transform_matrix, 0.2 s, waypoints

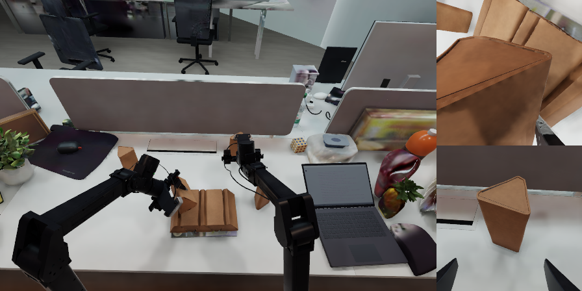R 585 -171 152, 85 6 -52, 7 -100 0, 87. L 363 70 147, 20 -64 -74, -52 58 -63, 57. Camera -72 -56 878, 69 -2 -72, 1 -100 3
right matrix: 0.522 0.069 0.850 0.585 0.035 -0.998 0.060 -0.171 0.852 -0.002 -0.524 0.152; gripper: 0.087
left matrix: -0.833 -0.516 0.200 0.363 -0.511 0.577 -0.637 0.070 0.213 -0.633 -0.744 0.147; gripper: 0.057

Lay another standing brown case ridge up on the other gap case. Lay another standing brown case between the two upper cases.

right matrix: 0.515 0.085 0.853 0.592 0.041 -0.996 0.075 -0.169 0.856 -0.004 -0.516 0.151
left matrix: -0.900 -0.396 0.181 0.357 -0.425 0.707 -0.566 0.059 0.096 -0.587 -0.804 0.146; gripper: 0.039
